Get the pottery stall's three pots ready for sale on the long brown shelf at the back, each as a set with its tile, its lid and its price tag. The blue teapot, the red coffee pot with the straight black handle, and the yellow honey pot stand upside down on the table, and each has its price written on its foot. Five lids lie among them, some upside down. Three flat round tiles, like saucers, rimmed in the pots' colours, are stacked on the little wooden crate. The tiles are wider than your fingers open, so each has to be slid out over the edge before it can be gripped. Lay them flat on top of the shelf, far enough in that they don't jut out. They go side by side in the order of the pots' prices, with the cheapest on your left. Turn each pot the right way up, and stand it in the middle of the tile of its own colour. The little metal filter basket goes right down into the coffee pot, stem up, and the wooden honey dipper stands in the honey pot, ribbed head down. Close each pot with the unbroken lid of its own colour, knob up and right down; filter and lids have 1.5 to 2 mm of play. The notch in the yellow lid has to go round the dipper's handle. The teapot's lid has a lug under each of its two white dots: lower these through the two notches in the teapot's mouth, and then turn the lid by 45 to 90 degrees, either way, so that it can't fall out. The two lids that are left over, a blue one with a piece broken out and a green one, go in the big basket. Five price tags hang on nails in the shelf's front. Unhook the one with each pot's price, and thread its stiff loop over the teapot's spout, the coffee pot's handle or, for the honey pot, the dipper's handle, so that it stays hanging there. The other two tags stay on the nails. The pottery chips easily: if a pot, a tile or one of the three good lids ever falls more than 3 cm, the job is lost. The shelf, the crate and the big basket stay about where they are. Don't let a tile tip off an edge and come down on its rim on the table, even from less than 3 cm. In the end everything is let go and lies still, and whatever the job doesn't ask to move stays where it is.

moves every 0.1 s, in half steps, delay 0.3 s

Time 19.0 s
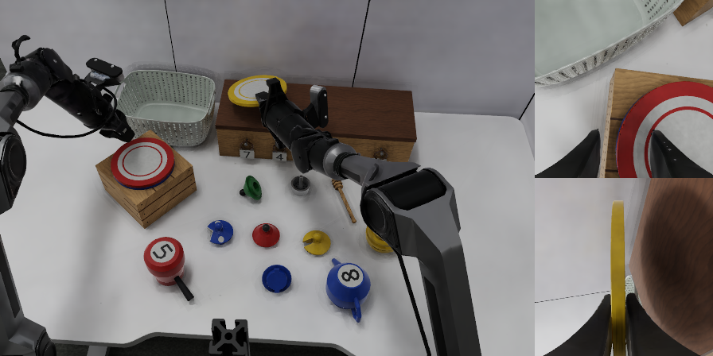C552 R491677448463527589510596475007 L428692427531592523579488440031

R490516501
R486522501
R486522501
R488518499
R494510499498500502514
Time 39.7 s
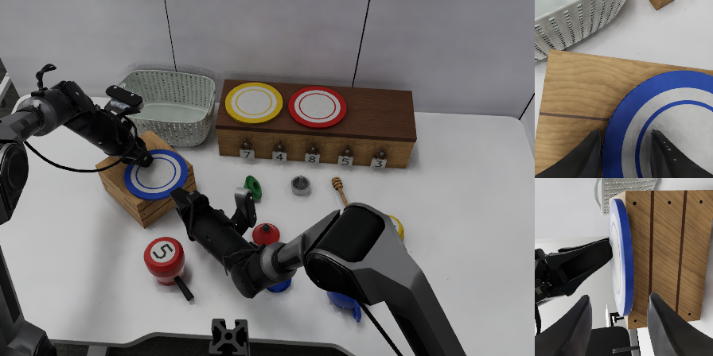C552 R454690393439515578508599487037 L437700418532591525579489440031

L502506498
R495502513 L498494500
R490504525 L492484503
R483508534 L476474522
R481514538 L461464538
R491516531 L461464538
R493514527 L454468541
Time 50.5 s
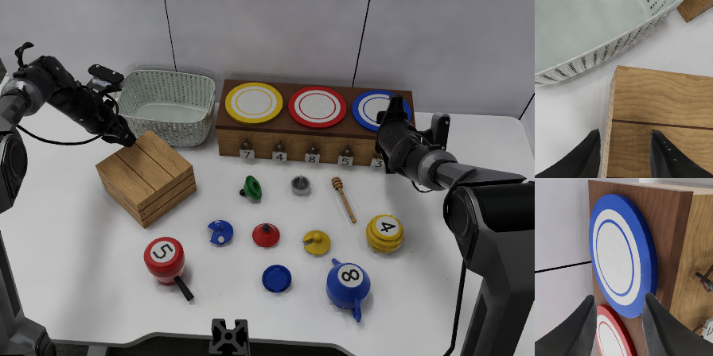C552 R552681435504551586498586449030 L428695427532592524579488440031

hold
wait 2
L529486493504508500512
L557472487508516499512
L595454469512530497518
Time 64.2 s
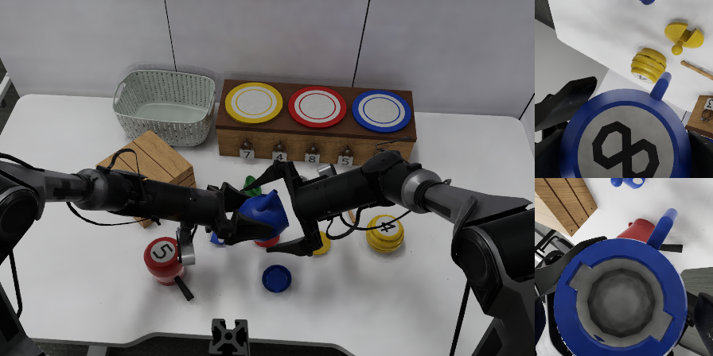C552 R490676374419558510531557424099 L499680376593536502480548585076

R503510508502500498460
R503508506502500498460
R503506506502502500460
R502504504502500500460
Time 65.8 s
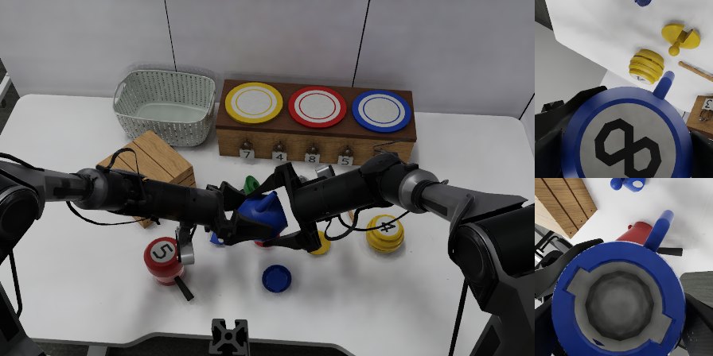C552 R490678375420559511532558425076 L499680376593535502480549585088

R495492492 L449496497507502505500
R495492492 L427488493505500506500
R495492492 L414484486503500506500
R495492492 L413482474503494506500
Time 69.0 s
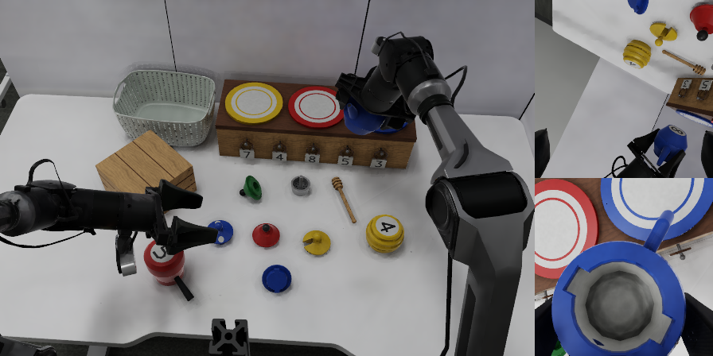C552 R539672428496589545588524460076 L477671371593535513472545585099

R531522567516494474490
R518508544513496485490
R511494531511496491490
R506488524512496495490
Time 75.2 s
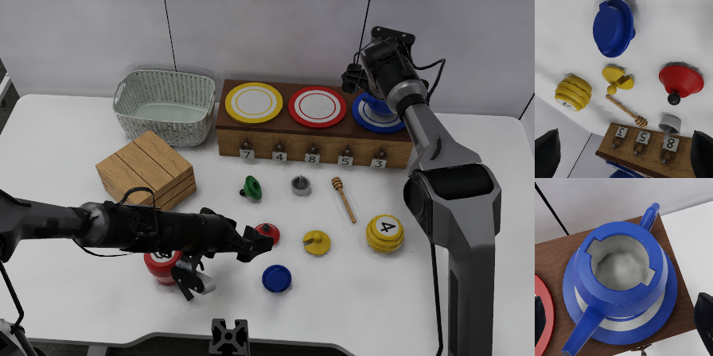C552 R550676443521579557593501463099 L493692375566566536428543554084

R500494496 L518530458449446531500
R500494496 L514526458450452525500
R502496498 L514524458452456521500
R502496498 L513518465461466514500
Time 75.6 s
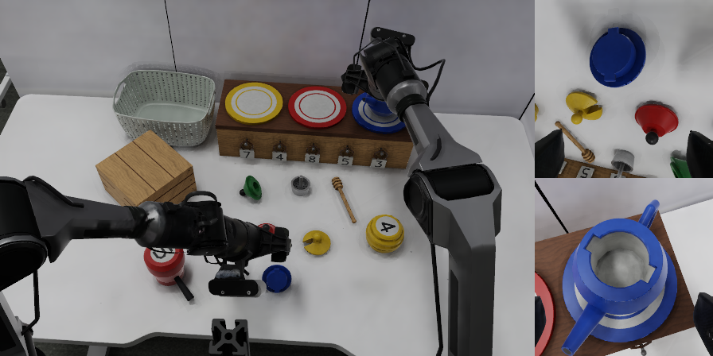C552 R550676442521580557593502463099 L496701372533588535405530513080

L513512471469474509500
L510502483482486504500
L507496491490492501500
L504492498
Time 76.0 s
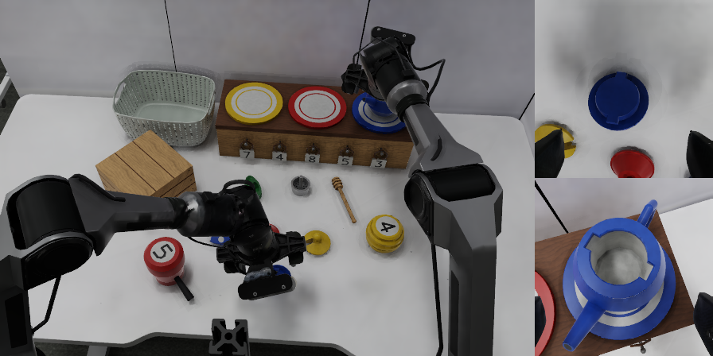C552 R550676442522579557593501463099 L497706365518597519403520487080

L504492500
L504492502
L506492501
L504494500
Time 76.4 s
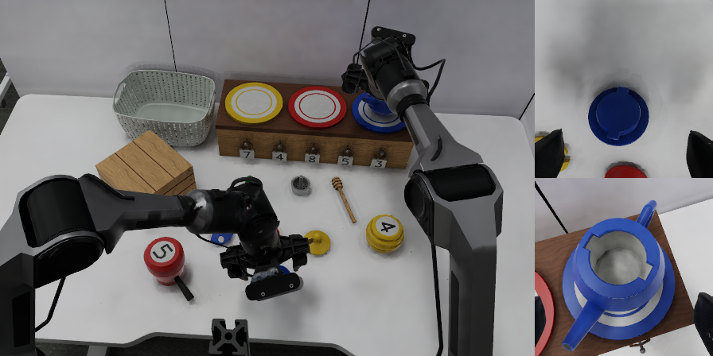C552 R550676442522579557593501463099 L497706364516598515403518484080

L502496500
hold
hold
L504512502
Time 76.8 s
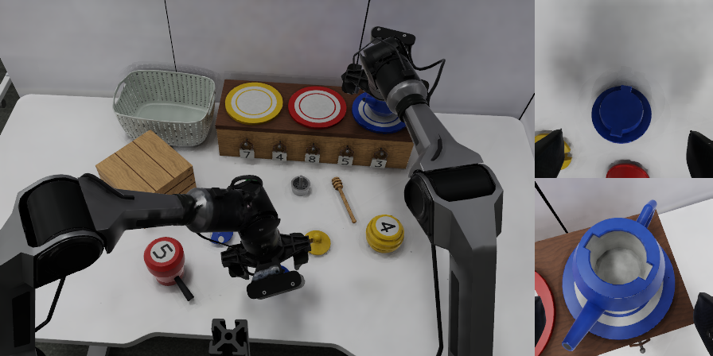C552 R550676442522579557593501463099 L497706364516598515403519483080

L508524503502502500500
L511538507
L513542507
L513538507
L509530507
L507526505
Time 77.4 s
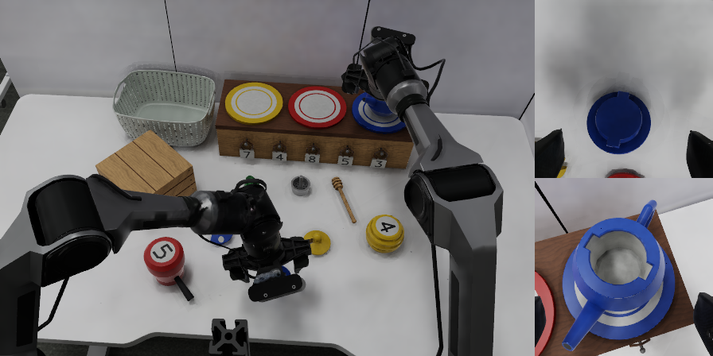C552 R550676442522579557593501463099 L498710364515598514403517483080

L505522506
L503522506
L503522506
L501518506
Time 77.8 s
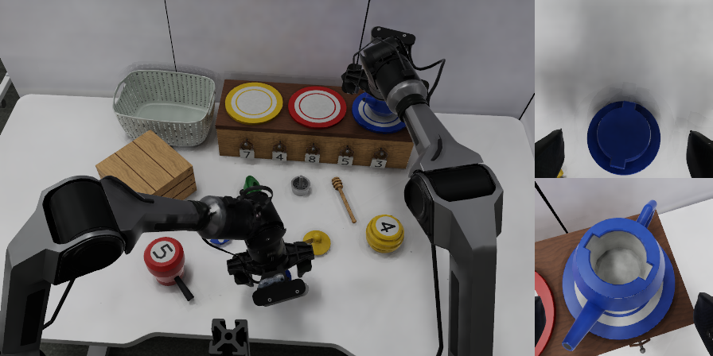C552 R550676442522579557593501463099 L499714364516598514403518483080

L498518504
L498520504
L498516504
L498512504
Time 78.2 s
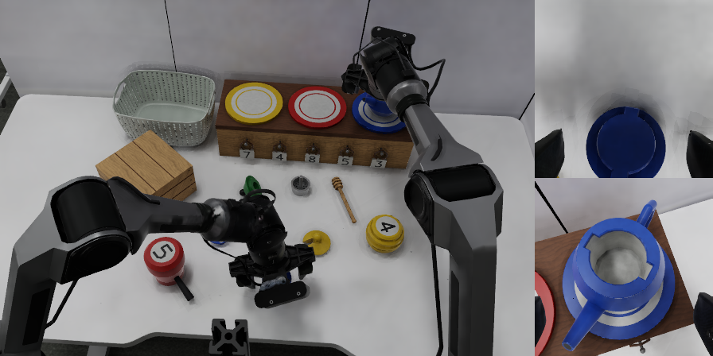C552 R550676442522579557593501463099 L500716365516598514403518483080

L498508502
L498508502
L498506502
L498506502
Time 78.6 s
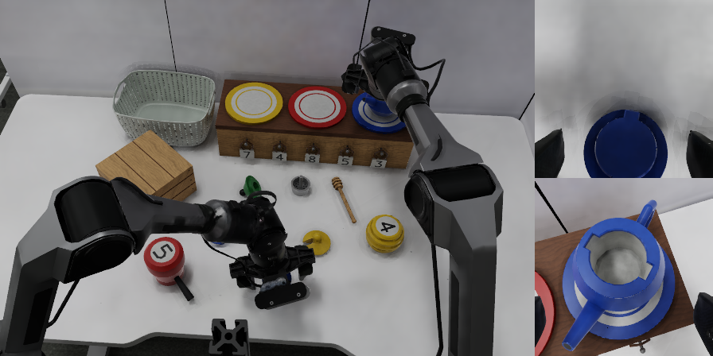C552 R550676442522579557593501463099 L500718365516598514403518482080

L498506502
L498504500
hold
hold
hold
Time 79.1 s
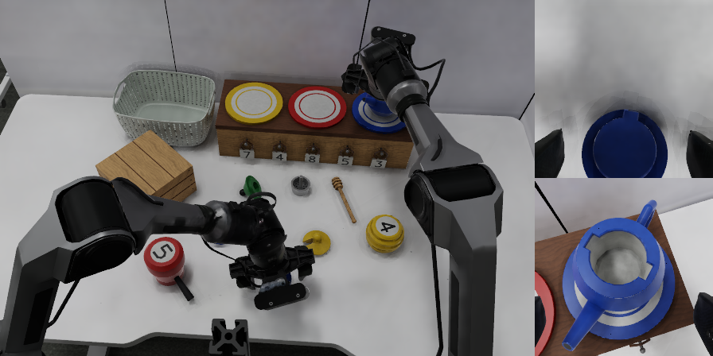C552 R550676442522579557593501463099 L500718365516598515403518483080

hold
L500500500500500500460
L500500500500500500460
L500500500500500500460
L500500500500500500460
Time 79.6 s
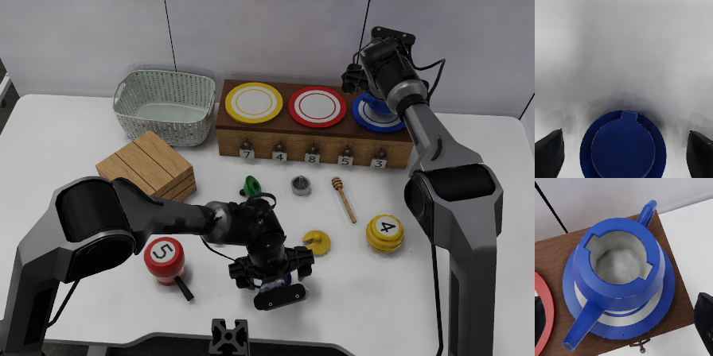C552 R550676442522579557593501463099 L500718365516598515403518483065

L502478500500500500460
L502456502500498498460
L508444501495486492490
L514434501493474485490
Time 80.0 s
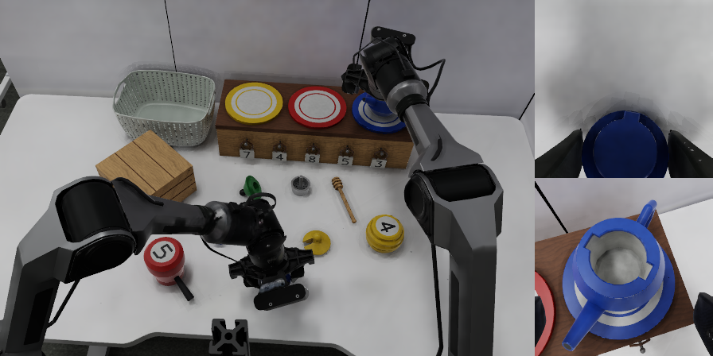C552 R550676442522579557593501463099 L500718365516598515403518483054

L520438498488456475490
L524442494483444469490
L526444496479436466490
L528446495475432464490
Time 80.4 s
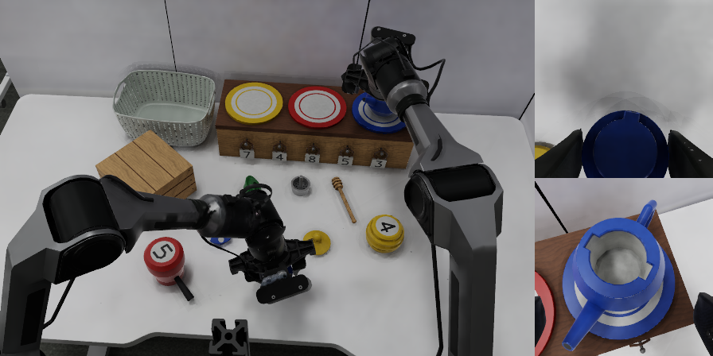C552 R550676442522579557593501463099 L501712366519597515406522475054

L528444497472428462490
L528442501472426460490
L526444504472426460490
L527444506472426460490
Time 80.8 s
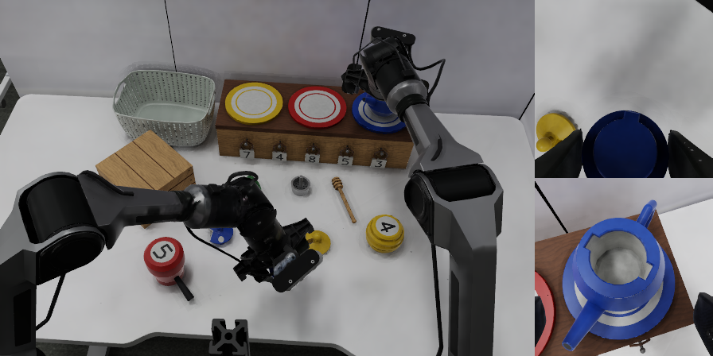C552 R550676442522579557593501463099 L504704364531594513429532438054

L525446508470426461490
L521448510470426461490
L517452514468426461490
L516454517468426459490
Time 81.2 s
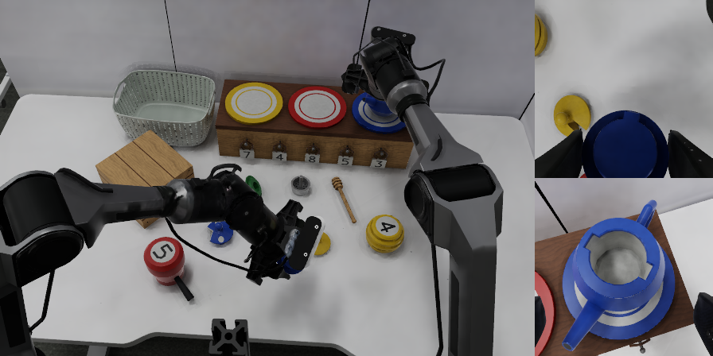C552 R550676442522579557593501463099 L508698363542589515467531411054

L516458517468428459490
L515460515468428459490
L513462515468430457490
L511464515468430455490
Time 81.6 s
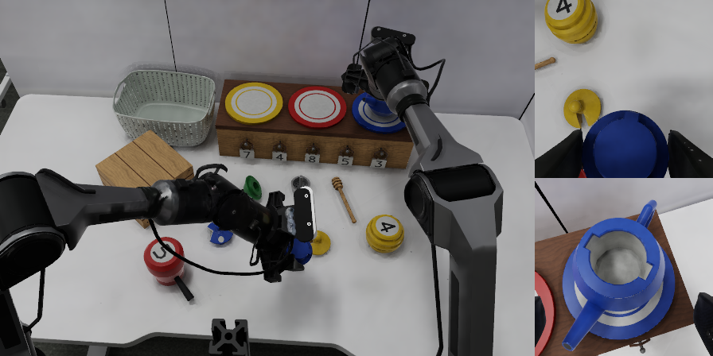C552 R550676442522579557593501463099 L511693364551584521512517402054

L511466513467432453490
L511468513465434451490
L509470511465436449490
L509470511465438449490
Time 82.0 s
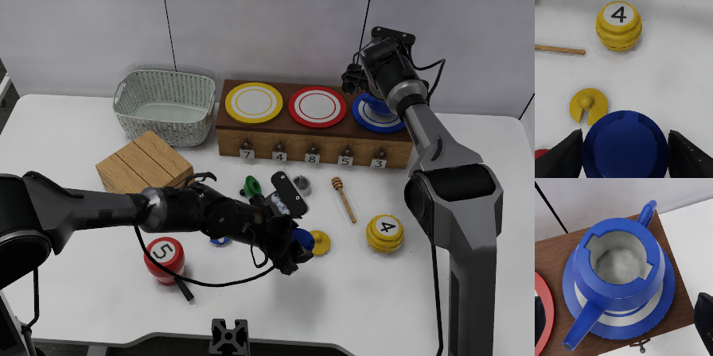C552 R550676442522579557593501463099 L512691366557578528547497412054

L505470512469444453490
L507472507476462458490
L509470505476464456490
L508468503471460449490
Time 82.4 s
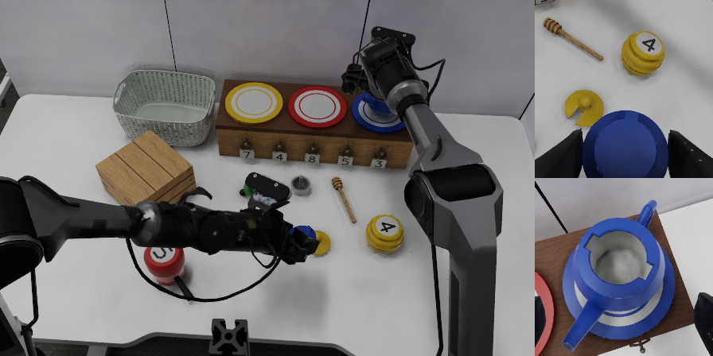C552 R550676442522579557593501463099 L514689367562569537574465443054

L507464507466454443490
L503460510462450439490
L501458512462450437490
L498458516462452437490
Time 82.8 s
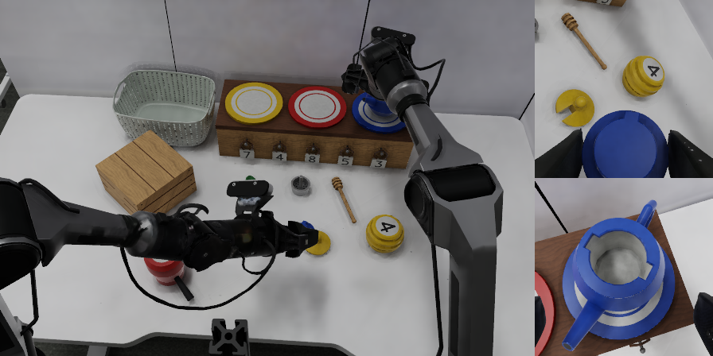C552 R550676442522579557593501463099 L515687369567561542574441468054

L494456519462452437490
L488456523462454437490
L484458526462454437490
R476500484497498510485 L479458528464454435490
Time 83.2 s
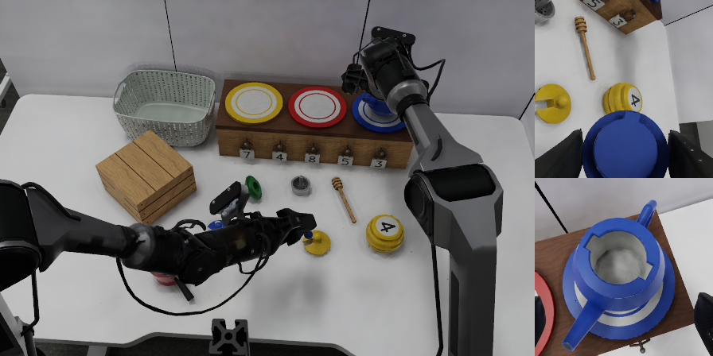C552 R550676442522579557593501463099 L515682371571550549558419500054

R453500466494498521485 L475458531466454435490
R420496437487498537476 L469458533466452435490
R396494417485496550483 L465460535466452435490
R382490399478496560476 L459462536468452435490
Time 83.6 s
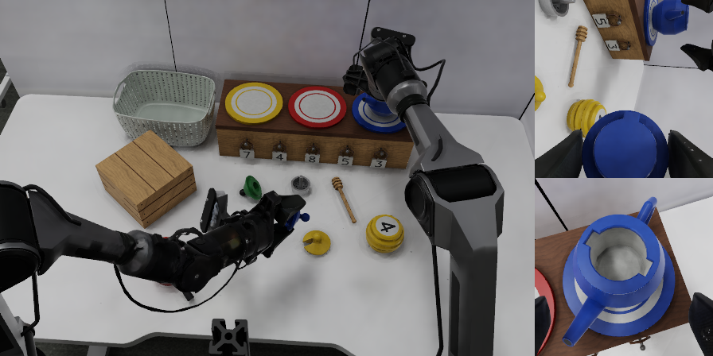C552 R548676440519581556593504463086 L511675377570537561519408534054

R377486389474496567483 L455464538470454435490
R382476383471494571476 L453466535474456440490
R390466380469490571483 L453470533477458444490
R392454378470488569490 L460474526484466453490
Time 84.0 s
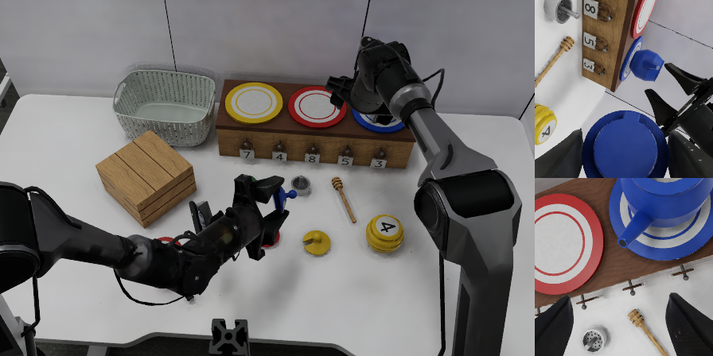C552 R530672424493588547589527463054 L504670385562527574475417551054

R390444374472488565500 L466476519488472463490
R405444384475492557500 L481478510496484476490
R416446393479494550500 L490482503499492488490
R436458418483494538500 L498484500501498494490
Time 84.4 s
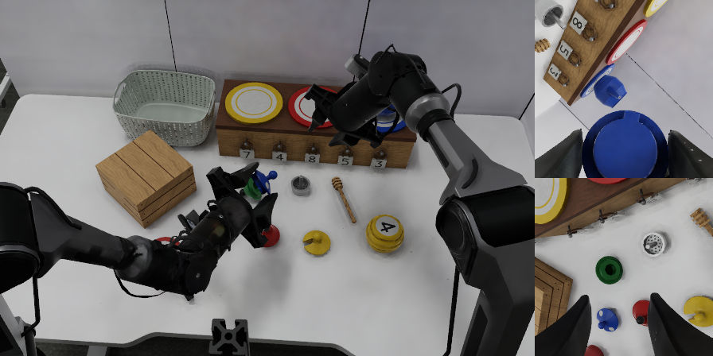C552 R514664406462586534577550460037 L497667390552522582447433552054

R454468438487496529500 L500484498
R473482466492496517500 L500486498
R484492483495498509500 L500486498
R491498493496498504500 L500488498
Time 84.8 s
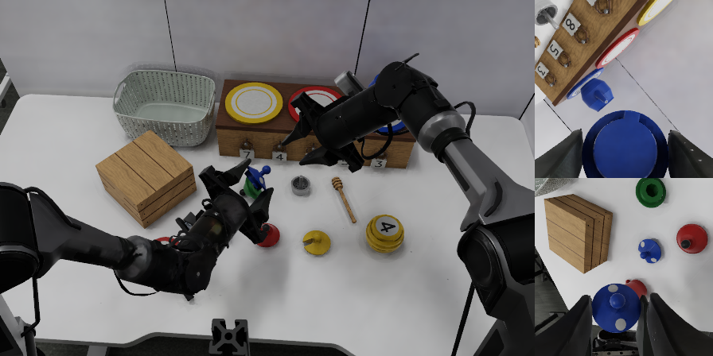C552 R503655391440576525563564456036 L495667391549521584441437550054

R493500495 L500492500
R494500497 L500496500
R494500497
R496500496
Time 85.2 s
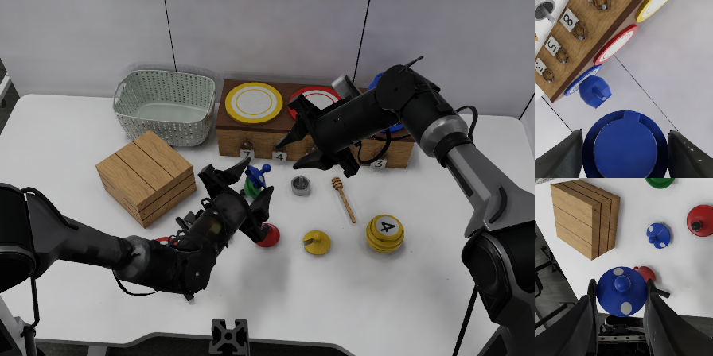C552 R501653388437574523561565455036 L495665391550520585440438550054

hold
hold
hold
hold
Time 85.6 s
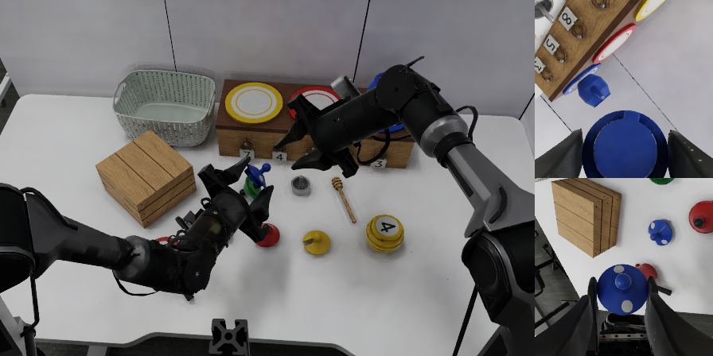C552 R500653388436574522560566454036 L495665391550519585440438550054

R494510501500498502500
R488516501
R478528504
R473534509500500504500
R477528510
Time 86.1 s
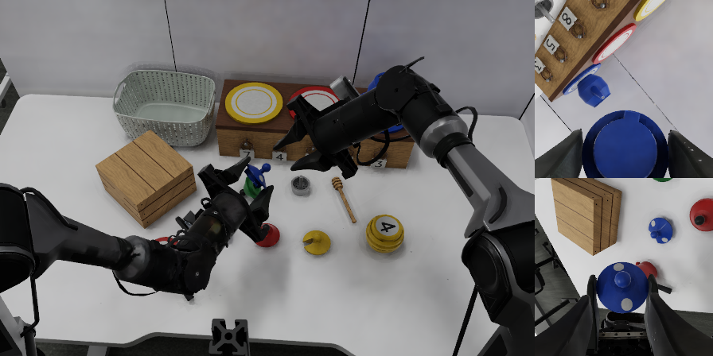C552 R500654387435573520560566455036 L495665391550519585440438550054

R479526512
R481522514
R483520514
R489516513
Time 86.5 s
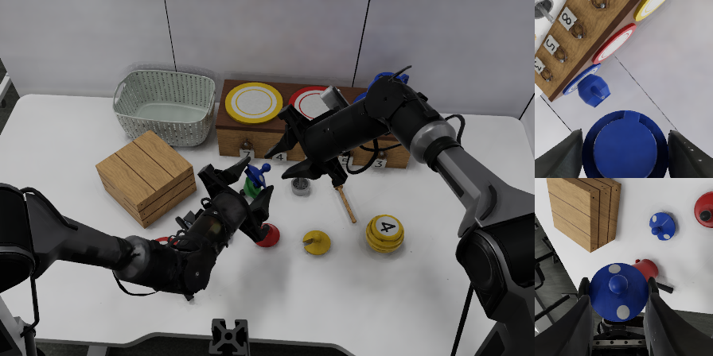C552 R496658387434572519559567455036 L495665391550519585440438550054

R489514511
R489514511
R487516511
R489516511
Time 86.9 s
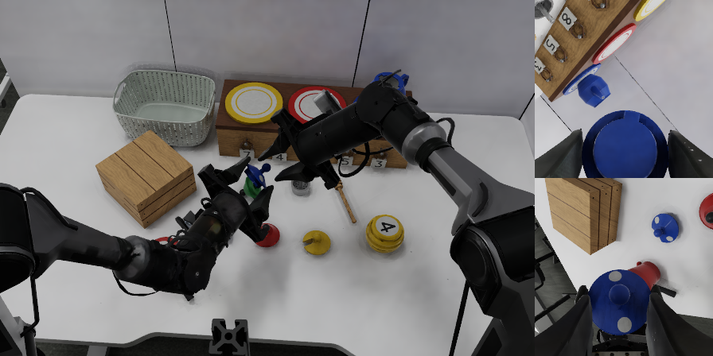C552 R494660387434572519559567455036 L495665391550519585440438550054

R489516511
R493512509
R497508508
R499506508
